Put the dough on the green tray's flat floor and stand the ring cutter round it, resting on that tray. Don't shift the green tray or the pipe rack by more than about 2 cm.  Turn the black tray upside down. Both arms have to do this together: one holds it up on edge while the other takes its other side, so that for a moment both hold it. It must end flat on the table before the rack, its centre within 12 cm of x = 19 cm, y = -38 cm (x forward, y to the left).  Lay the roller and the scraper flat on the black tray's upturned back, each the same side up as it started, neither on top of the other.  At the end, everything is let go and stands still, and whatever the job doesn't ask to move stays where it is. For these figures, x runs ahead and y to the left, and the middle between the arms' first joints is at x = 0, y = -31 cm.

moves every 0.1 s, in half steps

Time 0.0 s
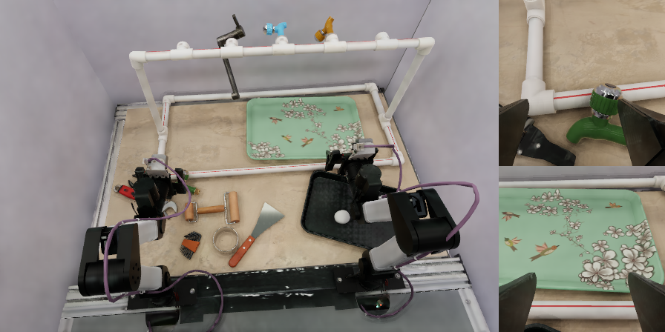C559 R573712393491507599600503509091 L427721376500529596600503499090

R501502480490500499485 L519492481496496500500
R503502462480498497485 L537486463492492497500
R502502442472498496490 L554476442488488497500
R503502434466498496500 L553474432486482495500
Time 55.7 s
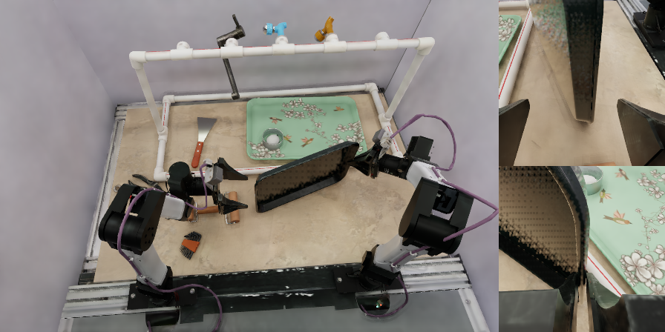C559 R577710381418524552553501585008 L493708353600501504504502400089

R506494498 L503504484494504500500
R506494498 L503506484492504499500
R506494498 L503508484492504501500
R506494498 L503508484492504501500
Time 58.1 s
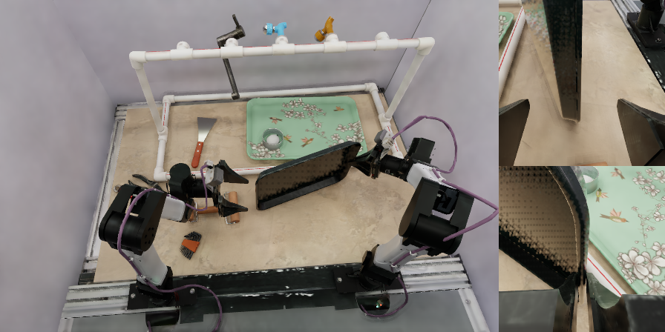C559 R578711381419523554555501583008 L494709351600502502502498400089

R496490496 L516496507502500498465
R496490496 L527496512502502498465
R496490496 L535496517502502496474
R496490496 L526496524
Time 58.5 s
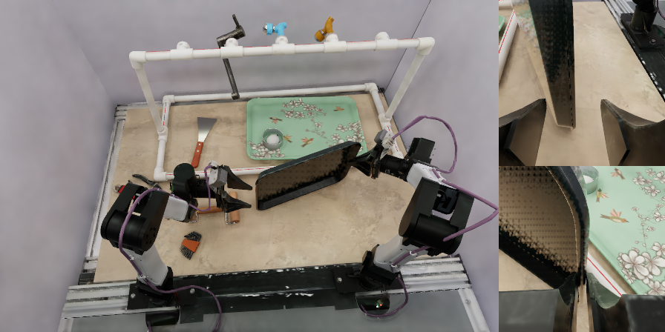C559 R578711381419523554555501583008 L497709349600501498498497400055

R496492496 L522498526502494496500
R496492496 L520494526504492498500
R498496498 L524492524504492498500
L524494524504494498500
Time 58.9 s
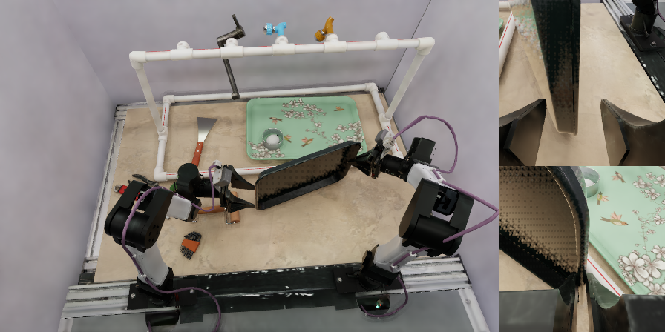C559 R578710381418521553555501584008 L500709349600501497497497400055

L524496526502492498500
L522498526502492498500
L520500526502492498500
L512502525500492500500
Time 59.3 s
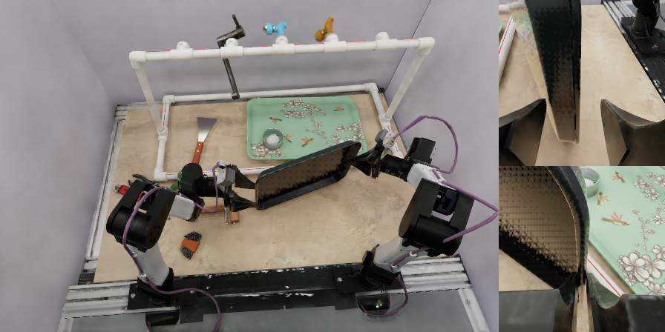C559 R578710381418521553555501584008 L502709349600501497497498400055

L508500525502492500500
L506500525502492500500
L506500523502494498500
L506498523504494498500
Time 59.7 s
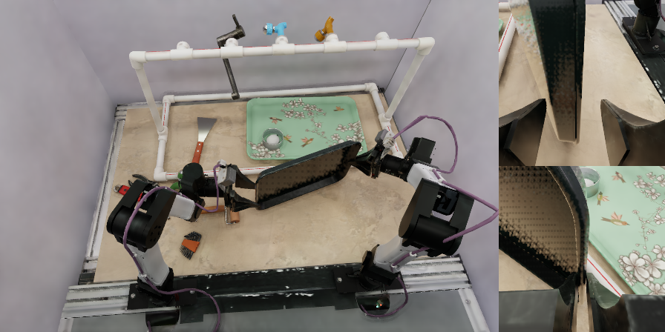C559 R578710381418521553555501584008 L502709350600501498498497400055

L506498523504494498500
L506496523504494498500
L506496523504494498500
L506496523504494498500
L506496523504494498500
L506498523504494498500
L505498518504494498500
L503500512
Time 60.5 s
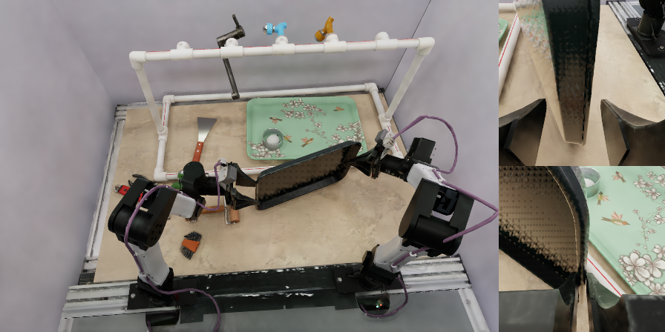C559 R578710381418521553555502584008 L503709352600501500500497400055

L501500508
L502498506
L502498504
L502498504
L502498504
L502498504
L502498504
L500500504
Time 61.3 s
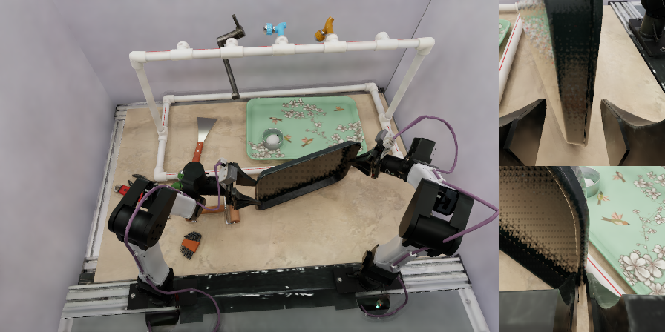C559 R578710380418521553555502584008 L503709352600500501501498400055

hold
hold
hold
L500500502500500500460
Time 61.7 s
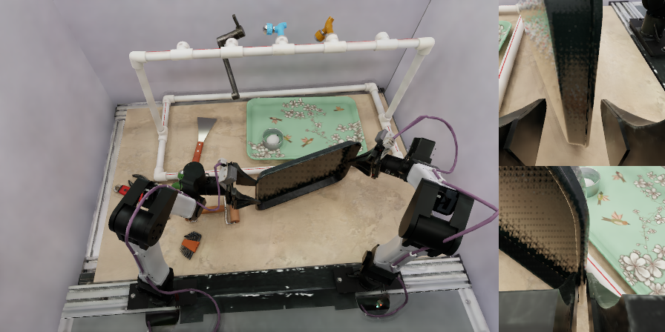C559 R578710380418521553555502584008 L503709352600500501501499400050

L500500502500500500460
L500500502500500500460
L500500502500500500468
L500500500498500500468
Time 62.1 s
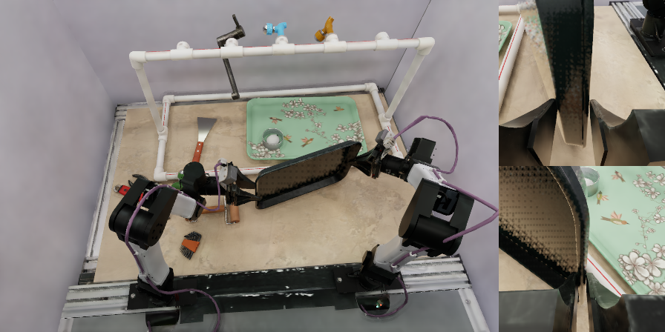C559 R578710381418522554555502583008 L503709352600500501501499400032

L500500502500500500468
hold
L500500502
L500500500
L498500502
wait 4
R500500500500500498523
R500500500500500498523
R500500500500500498521
R506506504500502494500
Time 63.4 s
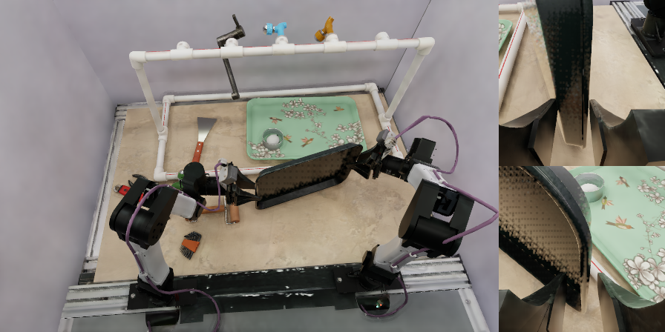C559 R577708379417519552554504584030 L503709352600500501501499400032

R509510509501504492500
R511512509501504490500
R513512511501504490500
R534508496501504488500
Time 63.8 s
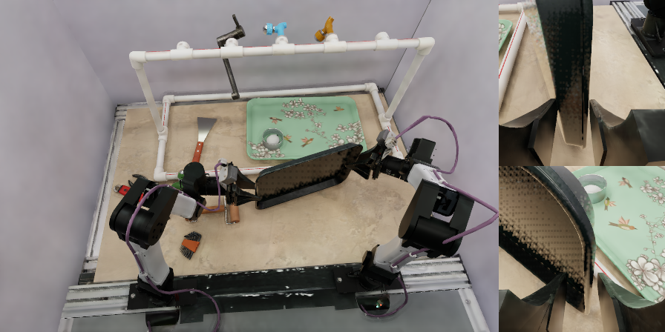C559 R576708379416518551553506585030 L503709352600500501501499400032

R557504484501504486500
R569502485494510477500
R567510487484516471500
R549522485474520468500 L502498496504502502490
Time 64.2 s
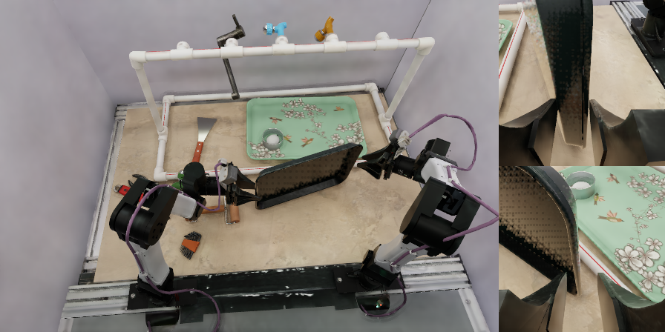C559 R584705377420521556558507581030 L503709353600500501501499400032

R549526493471528462500 L502498494506502504490
R558514506473536458500 L505498488512502507490
R565510515475542458500 L503498484515502509490
R573510519476548464500 L505498480517502509490
